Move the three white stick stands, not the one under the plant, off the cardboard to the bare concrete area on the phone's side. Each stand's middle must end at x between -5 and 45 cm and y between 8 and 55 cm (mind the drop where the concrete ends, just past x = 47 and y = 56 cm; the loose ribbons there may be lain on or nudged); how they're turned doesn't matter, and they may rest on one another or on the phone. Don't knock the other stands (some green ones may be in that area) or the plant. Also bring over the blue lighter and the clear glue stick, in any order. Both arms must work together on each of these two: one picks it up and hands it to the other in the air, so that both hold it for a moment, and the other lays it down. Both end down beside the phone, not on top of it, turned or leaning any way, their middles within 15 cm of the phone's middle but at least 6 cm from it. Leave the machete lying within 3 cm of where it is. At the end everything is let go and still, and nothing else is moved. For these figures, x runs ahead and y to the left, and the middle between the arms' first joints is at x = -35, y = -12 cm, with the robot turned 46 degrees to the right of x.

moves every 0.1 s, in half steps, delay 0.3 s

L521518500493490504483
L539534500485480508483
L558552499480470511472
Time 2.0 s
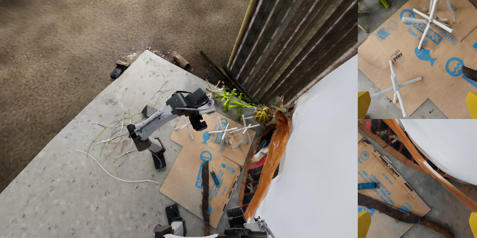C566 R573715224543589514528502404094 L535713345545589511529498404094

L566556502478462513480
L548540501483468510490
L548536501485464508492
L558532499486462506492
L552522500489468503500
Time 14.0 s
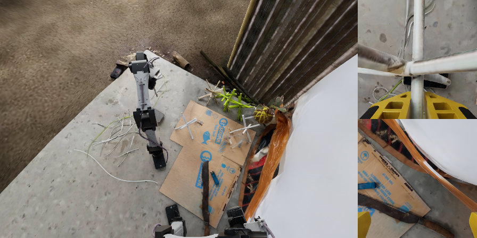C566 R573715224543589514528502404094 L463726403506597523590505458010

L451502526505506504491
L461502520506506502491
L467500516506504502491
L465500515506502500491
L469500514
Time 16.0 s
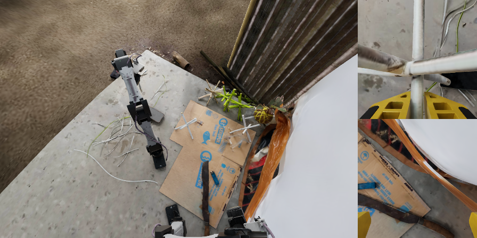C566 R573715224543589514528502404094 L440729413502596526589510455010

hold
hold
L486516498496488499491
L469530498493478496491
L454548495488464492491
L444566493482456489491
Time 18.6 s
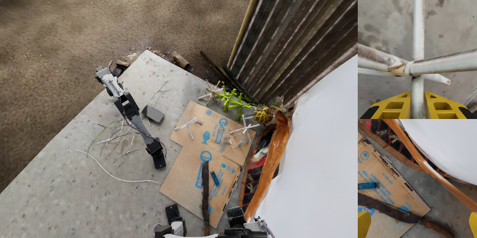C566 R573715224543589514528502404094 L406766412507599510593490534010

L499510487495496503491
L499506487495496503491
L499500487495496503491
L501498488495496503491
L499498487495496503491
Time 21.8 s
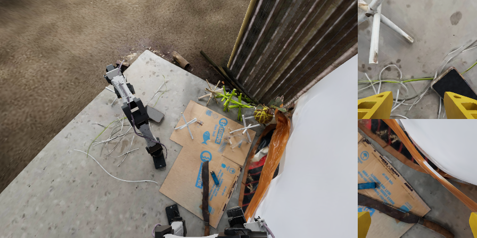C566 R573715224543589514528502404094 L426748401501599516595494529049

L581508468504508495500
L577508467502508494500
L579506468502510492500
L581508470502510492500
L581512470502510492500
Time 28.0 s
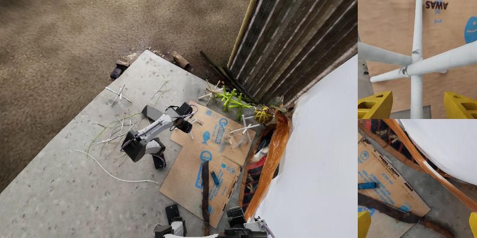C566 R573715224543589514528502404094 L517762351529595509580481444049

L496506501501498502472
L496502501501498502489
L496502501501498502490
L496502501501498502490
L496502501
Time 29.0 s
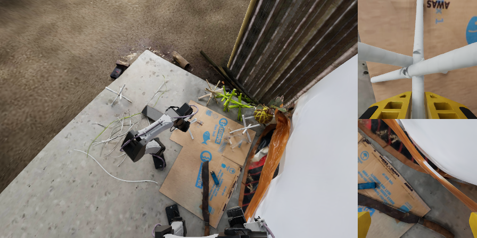C566 R573715224543589514528502404094 L516763350527596510581483444011

L521388514507502489490
L518420511505502491490
L518452511505502491490
L513474506502502494490
L512478503500502494490
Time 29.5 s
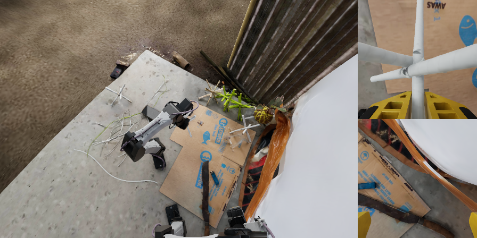C566 R573715224543589514528502404094 L514749350524597510582485445011

L513476504500504494490
L513476504500504494490
L512480503502504494490
L508488500
L504494499
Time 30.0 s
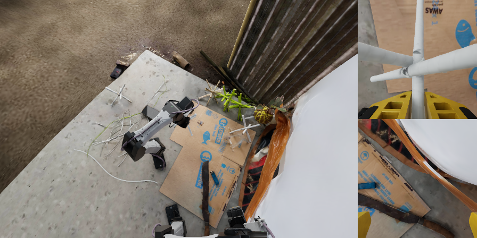C566 R573715224543589514528502404094 L515746351524596511582485445011

L502496499
hold
hold
hold
hold
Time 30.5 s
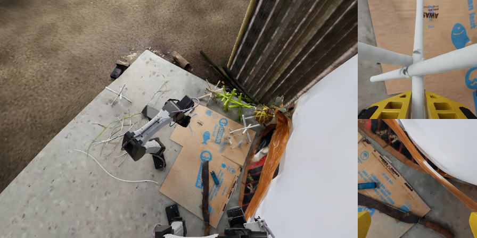C566 R573715224543589514528502404094 L516744351526596511582484444011

hold
L496502530500492500490
L494502560500486500490
L493502564500484500490
L483500568500484500490
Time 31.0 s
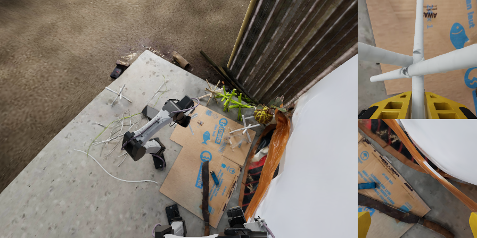C566 R573715224543589514528502404094 L516744351527596511581484444011

L472498571502480499490
L467498574502480499490
L455500566502480499490
L444500559502478499490
L442500552502478499490
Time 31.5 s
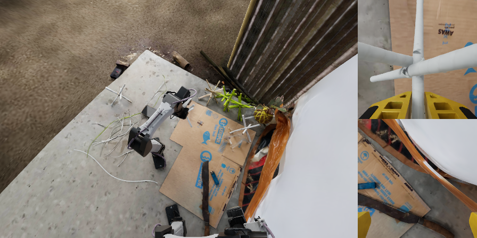C566 R573715224543589514528502404094 L512745364524596513588484456011

L438498551502478499490
L434498550502478499490
L433500546502480501490
L435500546502482501490
L436500551502484499490
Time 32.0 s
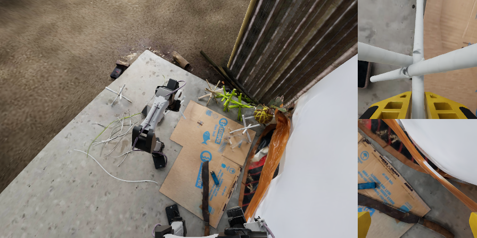C566 R573715224543589514528502404094 L500745376522596517595484472011

L438500551502486499490
L441502556502488499490
L443500563502490499490
L448500562502492499490
L445500564502492499490
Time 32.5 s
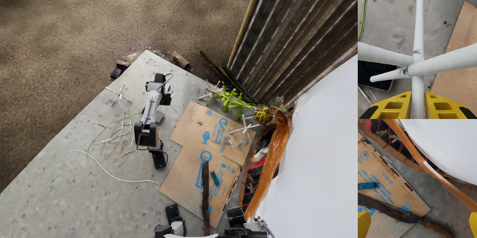C566 R573715224543589514528502404094 L487745386519596520598484486011

L443500563502494499490
L442502559502494499490
L441504554500494500490
L438504553500494500490
L438504551
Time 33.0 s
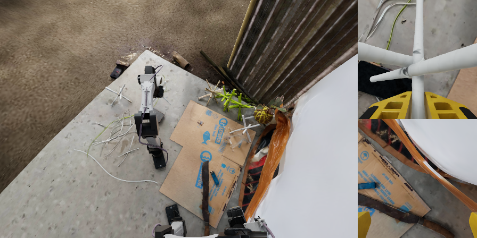C566 R573715224543589514528502404094 L475745399517596522598484493011

L435510546501496498490
L433514546501496498490
L434514542
L433520542499496498490
L431524541
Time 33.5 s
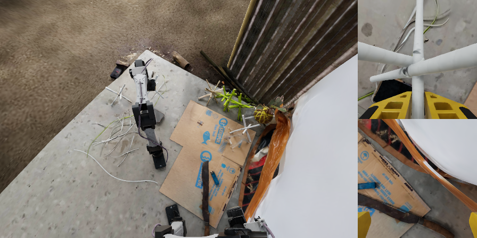C566 R573715224543589514528502404094 L462745411516596523599484497011

L434524538501496498490
L435532534
L440534531
L445536526501498496490
L457532519
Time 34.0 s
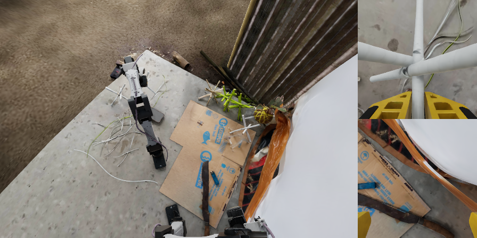C566 R573715224543589514528502404094 L448749420516596524599484500011

L474532511
L485530510
L493534504
L495542496
L497546489493498496490
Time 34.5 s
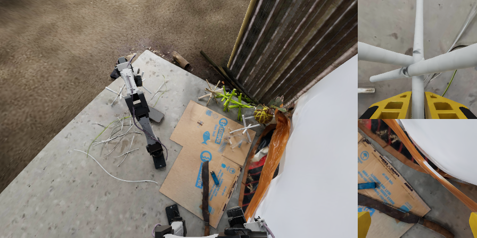C566 R573715224543589514528502404094 L440754425516596525599483501011

L497540489493498496490
L497540487493498496490
L497542487493498496490
L498546485491498495490
L497542487493496496490
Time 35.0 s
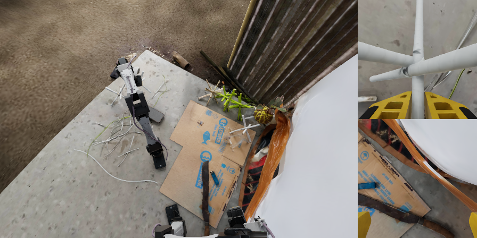C566 R573715224543589514528502404094 L439757426515595527599484500011

L497536487493496496490
L498532485493496496490
L497528487493496496490
L497528487493496496490
L497526487493496496540
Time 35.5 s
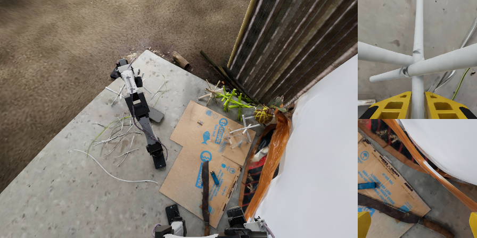C566 R573715224543589514528502404094 L439759426515595527599484500011

L497522489495498496540
L498514493497498497527
L499510496
L502506499
L502504501
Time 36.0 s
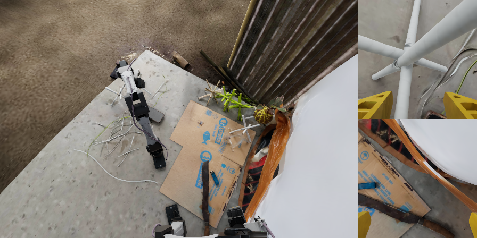C566 R573715224543589514528502404094 L439762425516595525599483501049

hold
hold
hold
hold
hold
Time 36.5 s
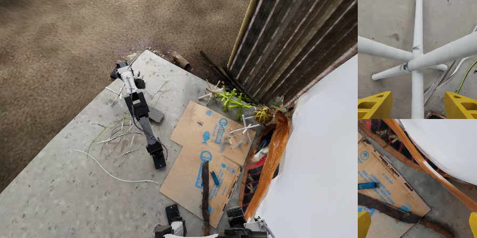C566 R573715224543589514528502404094 L439763425517596524598482502049

L496460493
L492422485
L482380489
L476356497511498505500
L510392494511500507500
L544436491508502508500
L566462479504504507500
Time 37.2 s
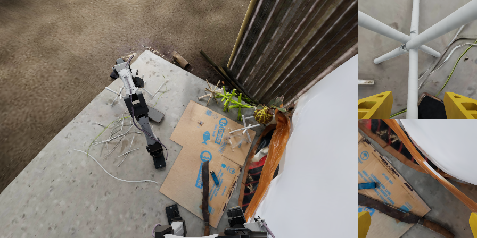C566 R573715224543589514528502404094 L438752420519596520598480504049

L585458470506504510500
L589450464509504511500
L585454461508504510500
L580464458508504510500
L579472455506504510500
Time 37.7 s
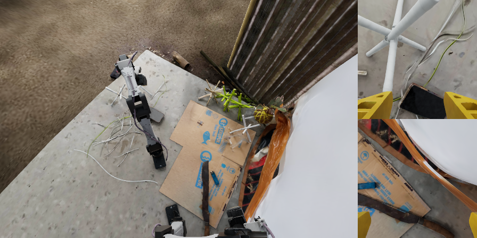C566 R573715224543589514528502404094 L447745418518596520598481503049

L577474453506502510500
L575472452508504510500
L574472450508504510500
L572474449508504510500
L570476449508506510500
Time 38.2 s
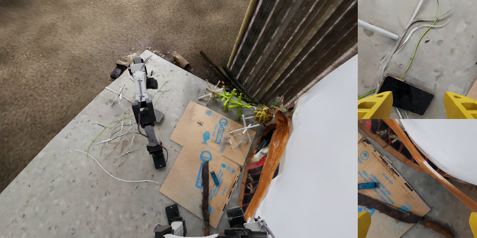C566 R573715224543589514528502404094 L464744410517597520599484498049

L569478446510506509500
L567478446510508509500
L567478446511508507500
L566480448511510507500
L566482448511510507500
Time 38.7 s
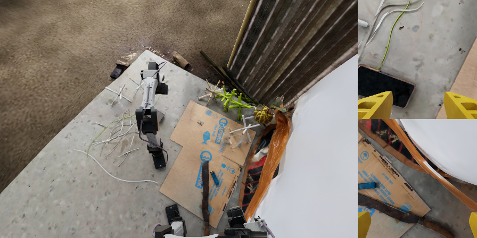C566 R573715224543589514528502404094 L481744401515597519599486491049

L566484450511510507500
L565484452511512505500
L565484452511512505500
L567484454513512504500
L569484459513512504500
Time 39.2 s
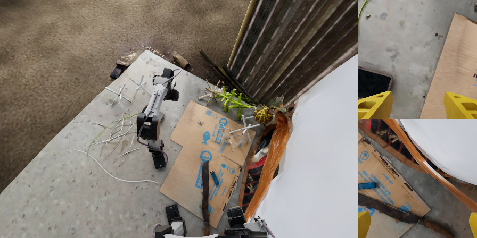C566 R573715224543589514528502404094 L497744391516597519597488480049

L567484460513512504500
L568486465512512501500
L567486467512510501500
L569486469512510501500
L572488472512510501500
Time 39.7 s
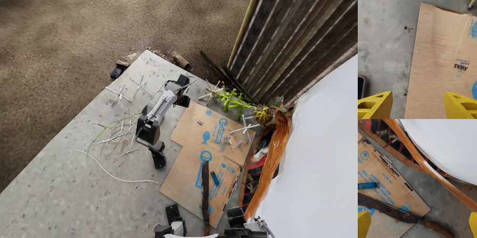C566 R573715224543589514528502404094 L514744382518596520594489467049

L575490477512508501500
L576492481510508501500
L579484484513506497500
L585476486514504495500
L585474484514504494500
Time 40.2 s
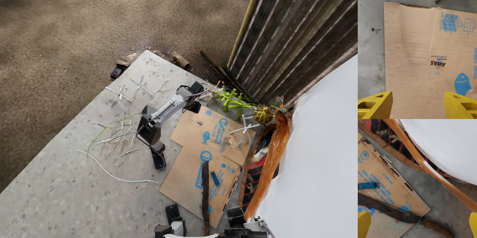C566 R573715224543589514528502404094 L529745374520596520590490457049

L585476484514502494500
L584476482514502494500
L584476482514502494500
L583476479515502492500
L584476475513500491500
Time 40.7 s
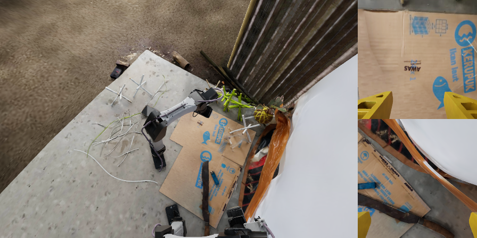C566 R573715224543589514528502404094 L546747369523595520586490450049

L582476473513500491500
L583474471513498491500
L581474468511498491500
L582474467511498489500
L580476464511498489500
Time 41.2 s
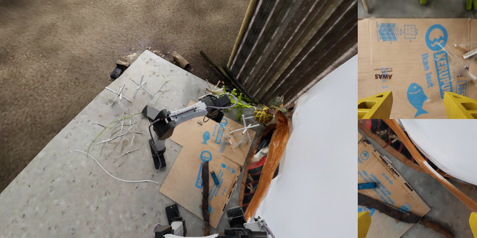C566 R573715224543589514528502404094 L563747362527594522584488446049

L580476460511498489500
L580474460511498489500
L576474457512496487500
L572474456510496488500
L566476458510496488500
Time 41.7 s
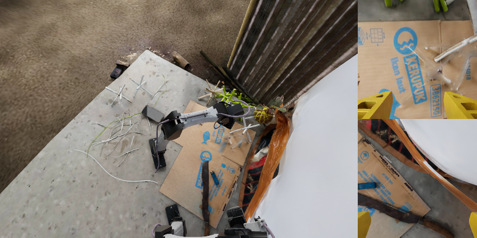C566 R573715224543589514528502404094 L578748352531593522582486444049

L552476471509496490500
L540476476508494492500
L534474480508494492500
L533476480508496492500
L528478481508498492500
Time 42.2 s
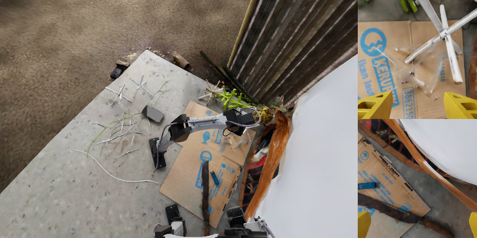C566 R573715224543589514528502404094 L591748343535591523581483444049

L523478486510498494500
L522476487510498494500
L522476489510498494500
L520476489508498494500
L518478488508498494500
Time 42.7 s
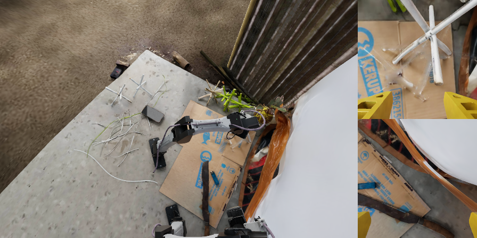C566 R573715224543589514528502404094 L596748340537590523581481444049

L515478490507498496500
L512478493509498496500
L509478496509498496500
L505478497509498496500
L505476497507500496500
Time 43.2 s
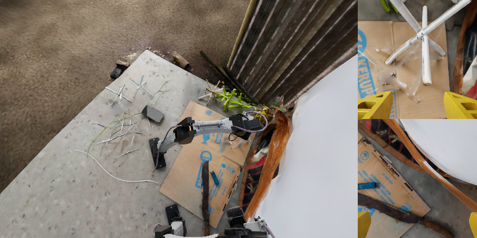C566 R573715224543589514528502404094 L599748338538589524581480445049

L505478497507500496500
L504480499507500496500
L502486501
L501490502
L499492502
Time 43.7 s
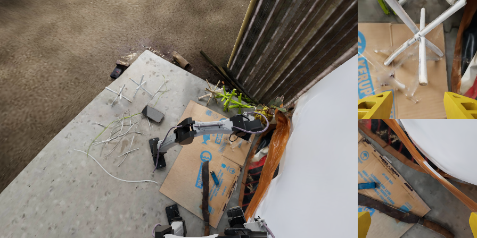C566 R573715224543589514528502404094 L600747337539589526581481445049

L500496500
hold
hold
hold
hold
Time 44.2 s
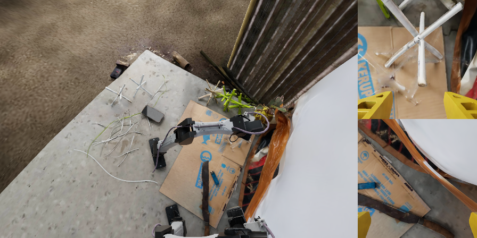C566 R573715224543589514528502404094 L600746337539588528581481444049

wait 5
L514522508
L529546516
L522550517
L524578519499502510500
L529594524499502512500
L527594528499502510500
L523582531498500508500
L517562530498500506500
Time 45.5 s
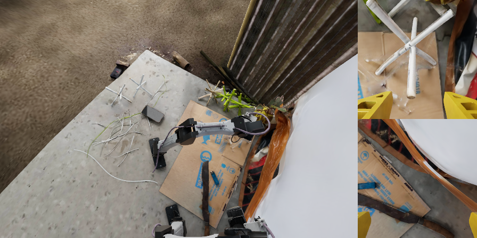C566 R573715224543589514528502404094 L605749338543586528580478444049

L513562527498500506500
L509556521498502508500
L502544517498502508500
L498534516498500508500
L498528516496500505500
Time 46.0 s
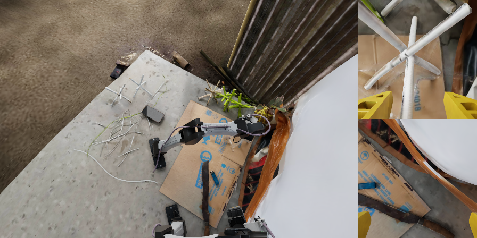C566 R573715224543589514528502404094 L610760341542586528580479444049

L500528516496500505460
L498528516496500505460
L499524512498500506471
L498518508499500504490
L498518508499500504491
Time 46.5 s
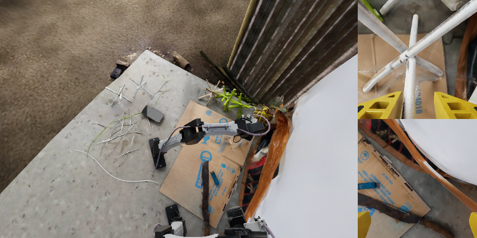C566 R573715224543589514528502404094 L610762341541587527580480443020

L496518505499500504491
L496518505501500504491
L491510495
L487500488
L483492481
L476482475
L468470464
L462456456
L453444452
L453430445
L455416444500498494491
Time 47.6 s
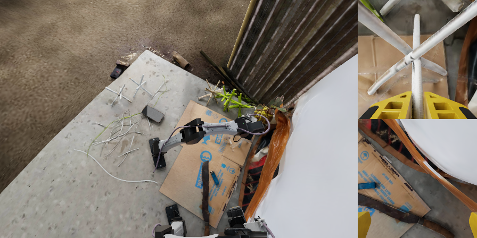C566 R573715224543589514528502404094 L610762342540587527580481443010

L457404445501500490491
L453382454502498486491
L445366458502498486491
L443352468503498482491
L443344474503498480491
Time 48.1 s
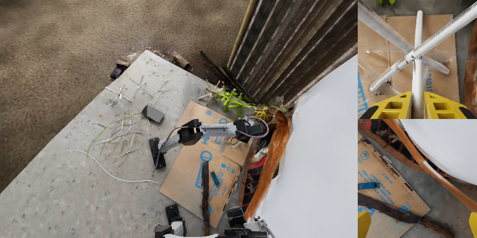C566 R573715224543589514528502404094 L602760336533591526581487443010

L460370479504498478491
L481394480504498476491
L493414481504498478491
L495424480503498480491
L495424480503498480491
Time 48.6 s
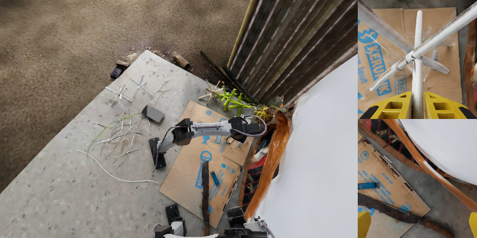C566 R573715224543589514528502404094 L592747334531592526582488443010

L495424480503498480491
L494426484503498480491
L495436495503498482491
L496458501501498488491
L499484502
